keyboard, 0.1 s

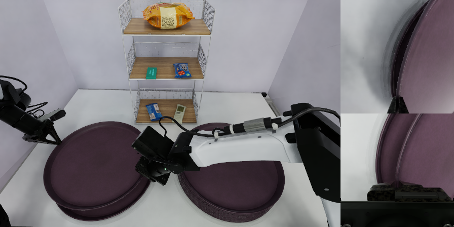R -77 526 304, -45 84 30, -81 -53 26, 7. L -412 508 410, 49 87 4, 85 -47 -23, 4. Camera 589, 1 66 75, 100 -1 0

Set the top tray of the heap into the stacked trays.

R> d15 r9 w2 q1 x7 L> d14 r8 s3 q1 x4
